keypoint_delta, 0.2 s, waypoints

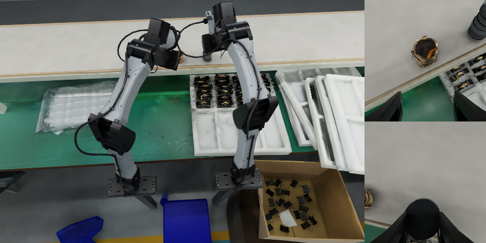R 109 575 676, -19 73 65, 96 0 28, 33. L -46 578 600, 26 72 64, 93 0 -38, 57. Camera 918, 0 88 48, 100 0 0

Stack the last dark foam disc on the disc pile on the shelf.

R499499500488499498515499505 L500500500504500498496500502
